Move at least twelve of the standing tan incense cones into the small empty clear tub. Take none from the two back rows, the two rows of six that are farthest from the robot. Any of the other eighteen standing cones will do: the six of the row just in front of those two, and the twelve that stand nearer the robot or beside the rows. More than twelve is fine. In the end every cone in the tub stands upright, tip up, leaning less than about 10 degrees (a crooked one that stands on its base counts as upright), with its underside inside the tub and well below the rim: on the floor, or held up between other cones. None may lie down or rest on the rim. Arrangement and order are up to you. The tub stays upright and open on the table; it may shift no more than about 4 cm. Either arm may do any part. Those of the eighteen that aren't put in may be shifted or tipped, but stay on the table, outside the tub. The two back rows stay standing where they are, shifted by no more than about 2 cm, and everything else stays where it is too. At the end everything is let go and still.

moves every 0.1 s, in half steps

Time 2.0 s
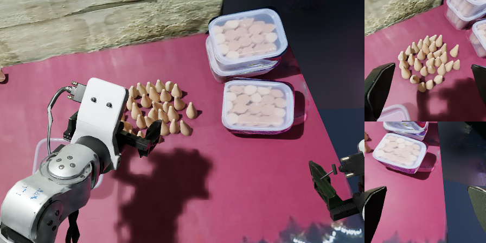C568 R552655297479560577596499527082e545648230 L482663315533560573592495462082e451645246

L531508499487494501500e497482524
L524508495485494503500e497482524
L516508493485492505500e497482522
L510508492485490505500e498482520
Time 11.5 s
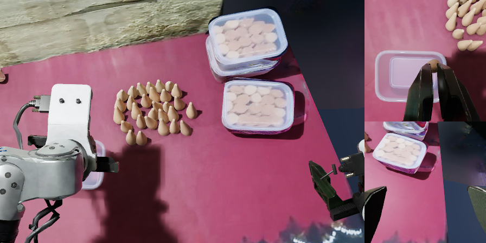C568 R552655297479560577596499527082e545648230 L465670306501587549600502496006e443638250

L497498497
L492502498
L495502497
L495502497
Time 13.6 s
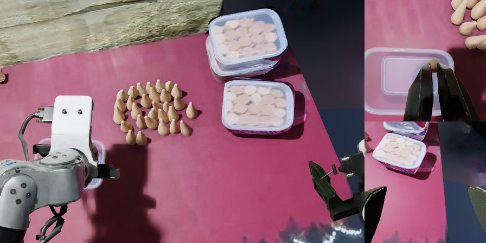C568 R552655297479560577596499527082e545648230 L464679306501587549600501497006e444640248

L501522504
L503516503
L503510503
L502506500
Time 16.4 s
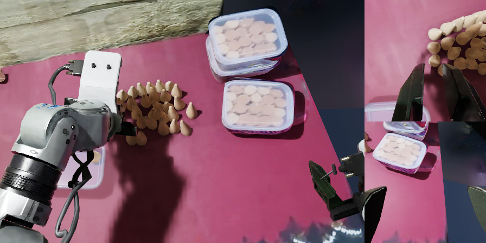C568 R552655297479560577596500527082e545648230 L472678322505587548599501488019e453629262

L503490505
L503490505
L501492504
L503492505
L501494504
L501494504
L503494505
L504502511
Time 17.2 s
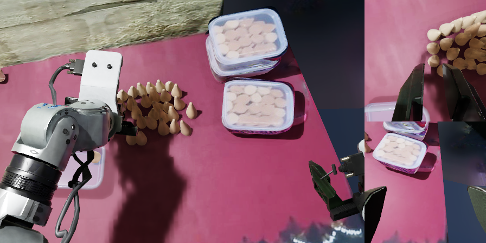C568 R552655297479560577596500527082e545648230 L472678322506587549599501487019e454629262

L506510518
L504518517
L499522514
L498518510
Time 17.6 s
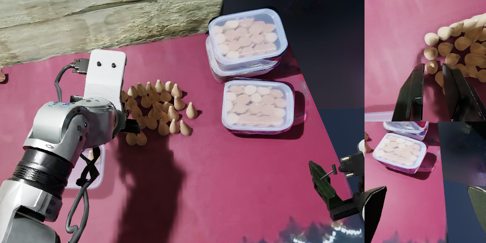C568 R552655297479560577596500527082e545648230 L473681324506587549599500488019e457628263

L498512508
L499502506
L499498504
L501494504502502502494
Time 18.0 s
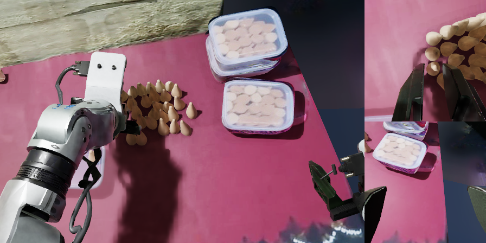C568 R552655297479560577596500527082e545648230 L473683324506587549599500488018e458628264

L501494504502502500494
L499494504502500502491
L501494504502502500492
L501496504502500500494
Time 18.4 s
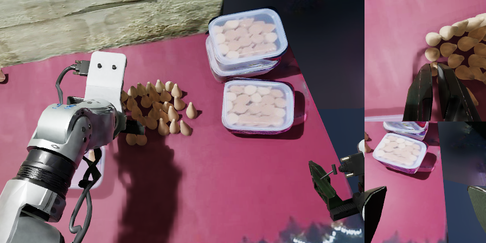C568 R552655297479560577596500527082e545648230 L473683324506587549599501488007e458628264

L501496504500502500495
L499494504502500502495
L499496504502502502495
L503484503502502500504
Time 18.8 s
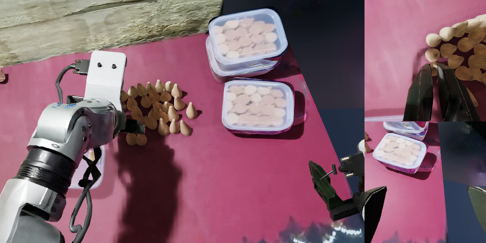C568 R552655297479560577596500527082e545648230 L473682325505587549599501487007e457628264

L502476502
L503462503
L504454501
L504446499
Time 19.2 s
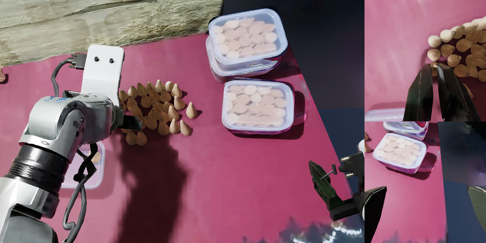C568 R552655297479560577596500527082e545648230 L472677325504587549599502487007e455627264

L503446497
L500454484
L494462472
L487474450500504498500
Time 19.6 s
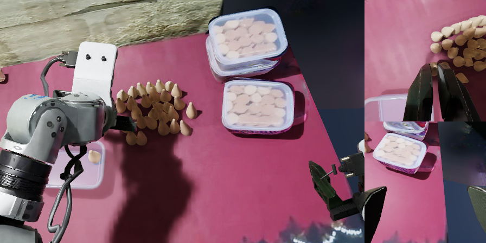C568 R552655297479560577596500527082e545648230 L470671320504587548599503488007e451629261

L480480434501506496500
L478486425503508497500
L479484428505508495500
L486484446505506495500
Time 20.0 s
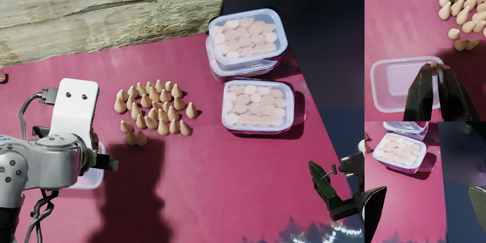C568 R552655297479560577596500527082e545648230 L465671307505588547599502485007e444636252

L491486459505504497500e465508463
L496488481e475498482
L502494490
L509500496
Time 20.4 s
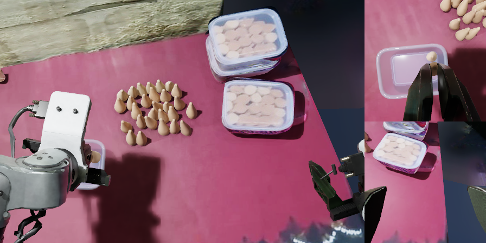C568 R552655297479560577596500527082e545648230 L464670303506587549599502484007e440637248

hold
hold
hold
L501516496
L501530496
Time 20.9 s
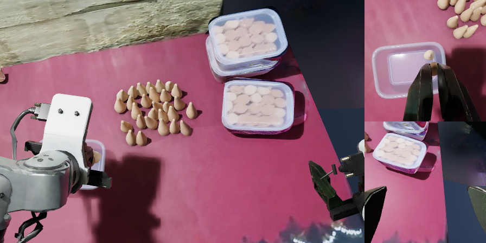C568 R552655297479560577596500527082e545648230 L464671302508587548599501484007e440638248

L498538500
L498540502
L496538501
L496536501
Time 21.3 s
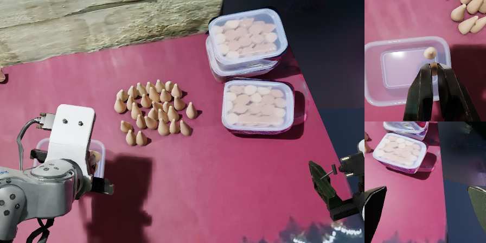C568 R552655297479560577596500527082e545648230 L464678302508587549599501483007e440639246

L500528502
L502522502
L502514502
L500510502
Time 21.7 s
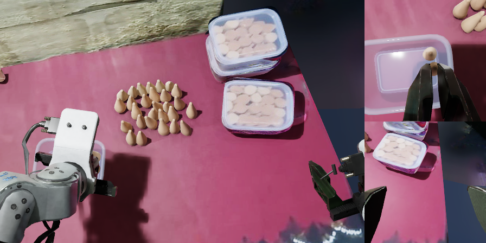C568 R552655297479560577596500527082e545648230 L464681302507587549599501484007e440640245

L498506502
hold
L498502500500500500514
L498502500500500500507
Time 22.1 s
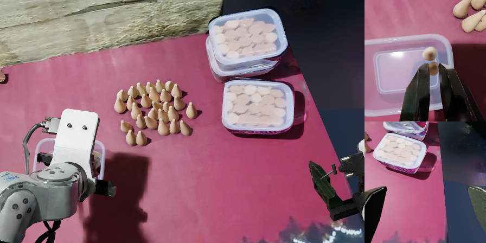C568 R552655297479560577596500527082e545648230 L465682302508587549599501483013e440640245

hold
hold
hold
hold
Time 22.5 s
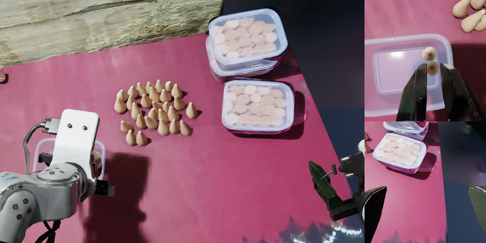C568 R552655297479560577596500527082e545648230 L465682302508587549599500483014e440640245

hold
L498490500
L498480498
L502464498
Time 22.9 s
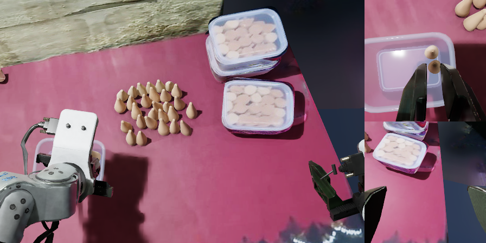C568 R552655297479560577596500527082e545648230 L464681302506587548599502484014e440640245

L507452504502498498500
L518460518502496498500
L528474529503494497500
L540490550503490497500
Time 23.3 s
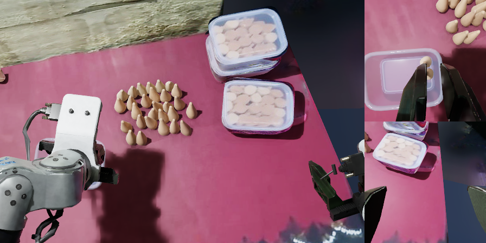C568 R552655297479560577596500527082e545648230 L467674306506586551599501487014e444639250

L549498566502484498500
L554506580504480501500
L551516581503480503500
L535520565503484505500
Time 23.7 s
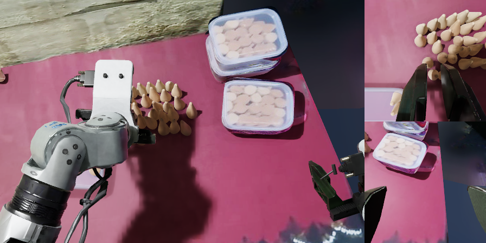C568 R552655297479560577596500527082e545648230 L478674320502585553600499497014e455635259

L522520548501486504500
L509514525502492502500
L504504511
L501496504
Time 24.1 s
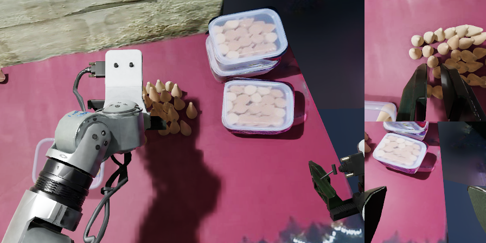C568 R552655297479560577596500527082e545648230 L480677324498585553600501502014e460632262

L503496503
L503496503
L503494503
L505496503
L505496503
L505496503
L505494503
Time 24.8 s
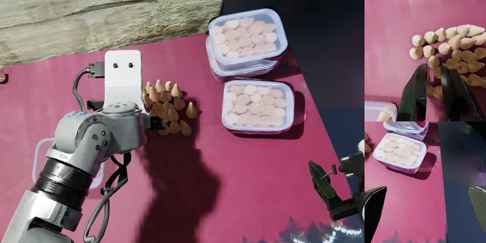C568 R552655297479560577596500527082e545648230 L479677324498585553600501502014e460632262

L505494503
L505494503
L505494503
L504502511
L506510520
L504518519
L501522515
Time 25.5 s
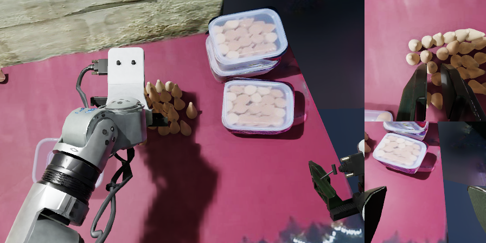C568 R552655297479560577596500527082e545648230 L480680326499585553600500502014e463630263

L500518508
L501512506
L503502505
L503496505
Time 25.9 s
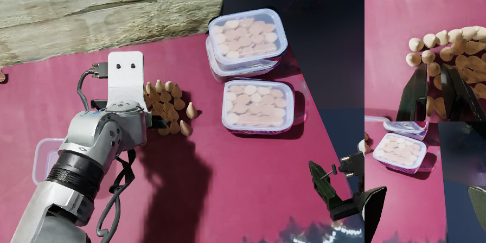C568 R552655297479560577596500527082e545648230 L480683326498585553600501502014e464629264

L505494505502502500495
L505494505502502500495
L503494505502502502493
L505492503502502502494
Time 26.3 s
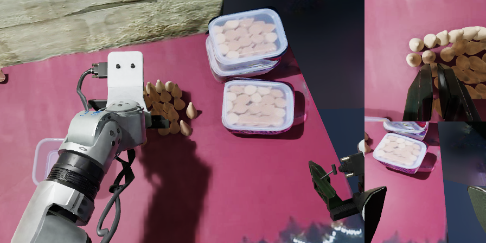C568 R552655297479560577596500527082e545648230 L479683326498585553600501502007e464629264

L505492503502502500495
L507492504502502500495
L505494503502502500495
L503486503500502500504
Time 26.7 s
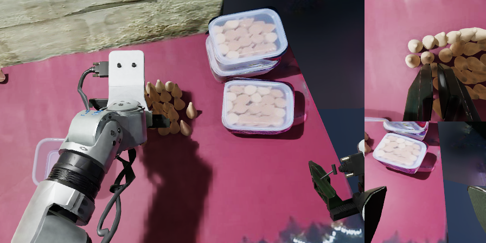C568 R552655297479560577596500527082e545648230 L480683327498584553600501502007e464629264

L503476503
L506460501
L509448504
L506446499
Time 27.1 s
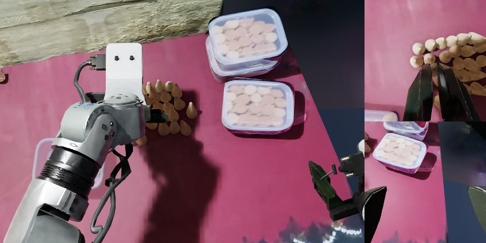C568 R552655297479560577596500527082e545648230 L479677327497585553600502501007e462629264

L501448494
L491452486
L481460473
L461472456503504497500
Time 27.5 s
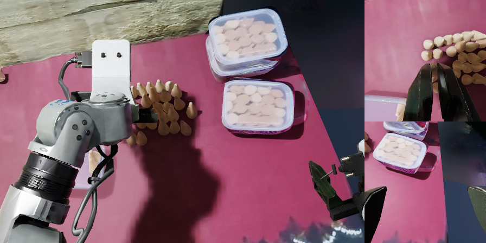C568 R552655297479560577596500527082e545648230 L474671323496585553600503502007e456631261

L447478443503508497500
L438484437503508497500
L440482437505510495500
L454486451505508495500
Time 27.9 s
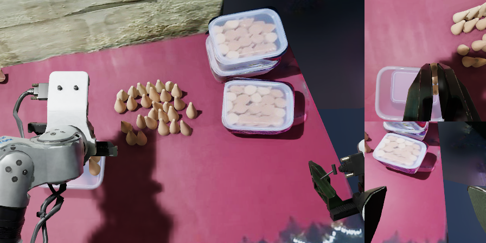C568 R552655297479560577596500527082e545648230 L461671311497585552600503500007e445637252

L467486464505506495500
L489488483503504495500
L497492493
L504494501
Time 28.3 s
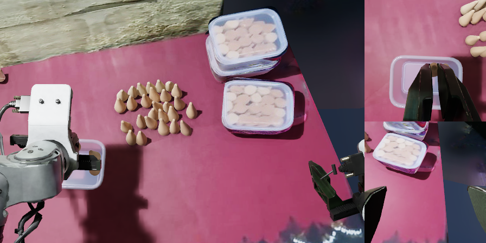C568 R552655297479560577596500527082e545648230 L458670308499584554600502498007e441638248

L502496500
hold
hold
hold
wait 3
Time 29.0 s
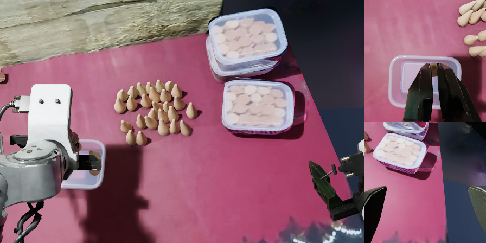C568 R552655297479560577596500527082e545648230 L458670308500584554600501498007e441638248

hold
hold
L500514500
L500528500
L496542499
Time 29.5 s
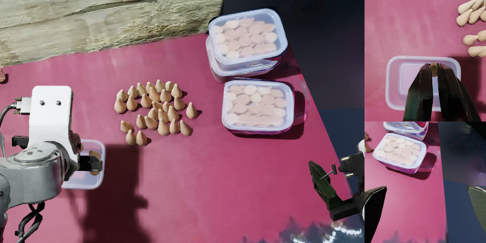C568 R552655297479560577596500527082e545648230 L459672308502584554600500497007e441639247

L498548498
L497546497
L496540499
L498532500
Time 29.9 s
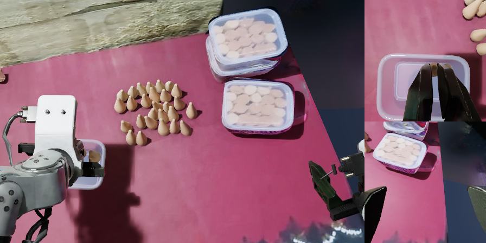C568 R552655297479560577596500527082e545648230 L459678308502584554600500497007e441640246

L500528502
L500520500
L498516498
L500510498
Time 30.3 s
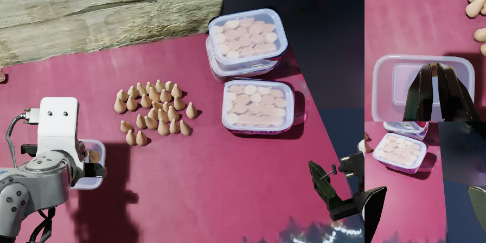C568 R552655297479560577596500527082e545648230 L459681308501584554600500497007e441640245

L500510498
L499508496500500502514
L498506498500500502507
L500506498
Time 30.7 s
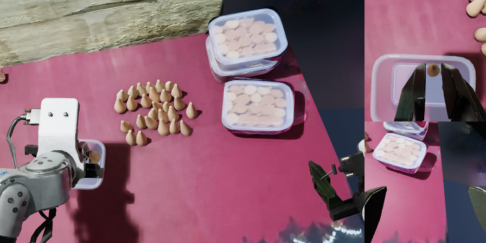C568 R552655297479560577596500527082e545648230 L459681308501584554600500497015e441640245

L498506498
L498506498
L500506498
L498506498
L499496496
L499486494
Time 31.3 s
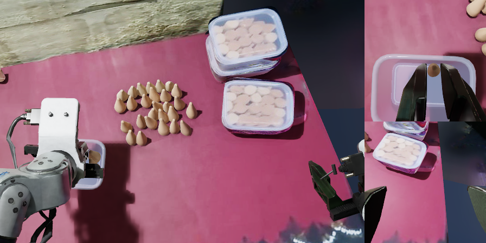C568 R552655297479560577596500527082e545648230 L459681308501584554600501497014e441640245

L505470495
L509460496
L524468503502504498500
L539482509504508499500
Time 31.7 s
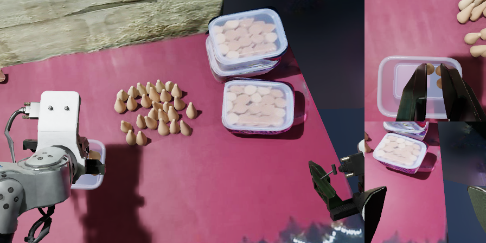C568 R552655297479560577596500527082e545648230 L461675308502583555600501496014e442640247

L561494520508510500505
L580500528510512500505
L591504535512514501500
L596506538512516501500
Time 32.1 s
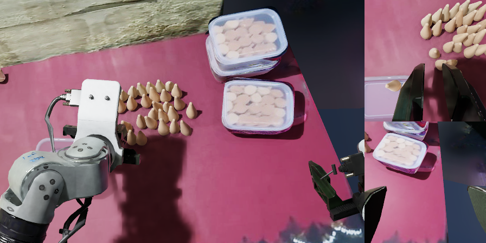C568 R552655297479560577596500527082e545648230 L476673314508579560599499488018e449640252

L600508539514516503500
L602508539514516503500
L594514538514514503500
L586520536514514503500
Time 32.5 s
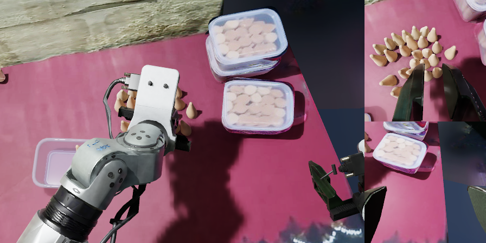C568 R552655297479560577596500527082e545648230 L495674321516574565598499478018e460638257

L563522529511510505500
L544520522509508504500
L522512511505504503500
L511506505
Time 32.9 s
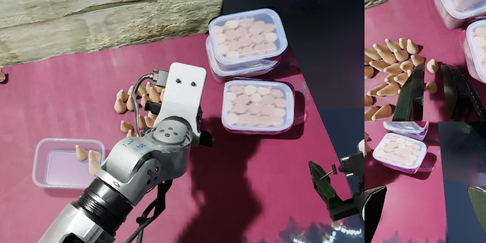C568 R552655297479560577596500527082e545648230 L502677324518572567597500475018e466636259

L506500501
L506498501
L508496502
L508496502
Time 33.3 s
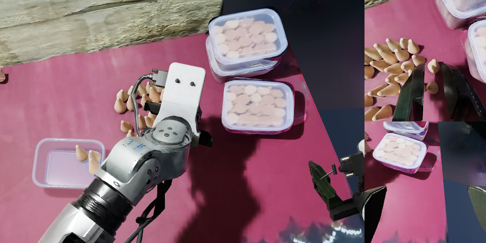C568 R552655297479560577596500527082e545648230 L502677324517572567597500475018e466636259

L508496502
L506496499
L506496499
L508496500
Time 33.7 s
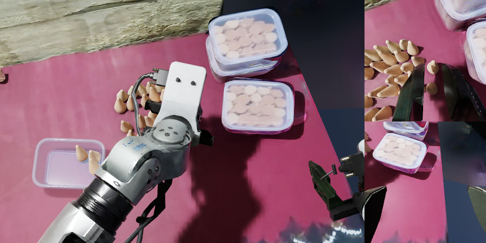C568 R552655297479560577596500527082e545648230 L502676324518571568597500475018e466636259

L509500498
L506500499
L506500499
L509510506
L509520514
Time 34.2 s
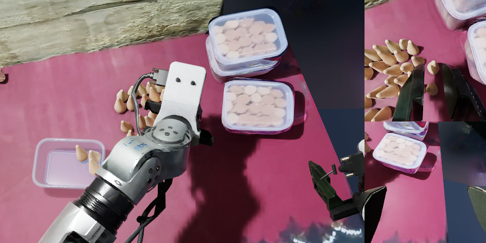C568 R552655297479560577596500527082e545648230 L502678325518572567597500475018e467635259

L509526516
L505530513
L503526507
L502518502
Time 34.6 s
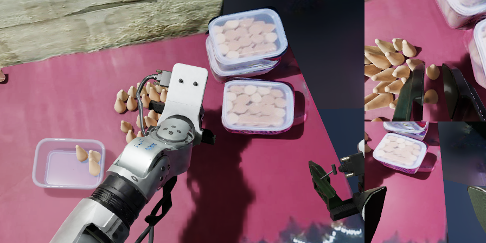C568 R552655297479560577596500527082e545648230 L503683327518572567597499475018e471633260

L504508501503504505500
L506502501503504505500
L506498501503504503494
L506496501503504503494
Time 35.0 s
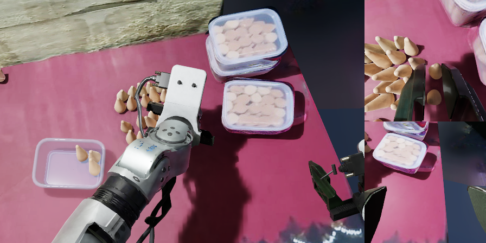C568 R552655297479560577596500527082e545648230 L502683327517572567597500475015e472633260

L510496500503504503491
L506498499503504503492
L506498499502502502494
L508498500502504502495
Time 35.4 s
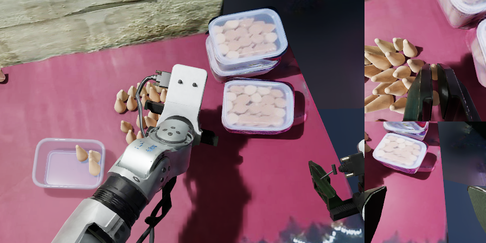C568 R552655297479560577596500527082e545648230 L502683327517572568597500475007e472633260

L504500499502502502495
L506498499502504502495
L506488499503504503504
L509480498
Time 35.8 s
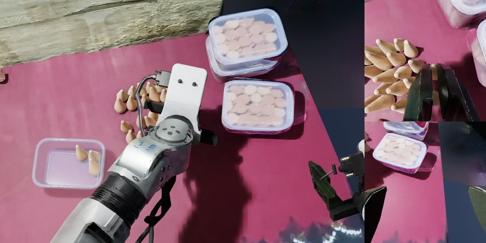C568 R552655297479560577596500527082e545648230 L502682327517571568597501475007e471633260

L509464498
L509458496
L509454496
L511454496
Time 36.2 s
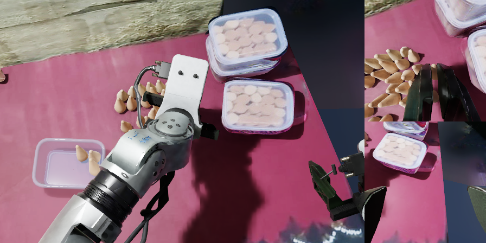C568 R552655297479560577596500527082e545648230 L502675327517571568597501474007e468633261

L503458495
L497458493
L482470488500500500500
L469484481
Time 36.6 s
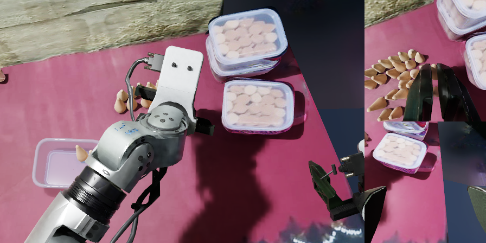C568 R552655297479560577596500527082e545648230 L499670326516571568597502475007e464634260

L443492471500498500500
L424492464502498498500
L409488457502498498500
L403486456503498497500
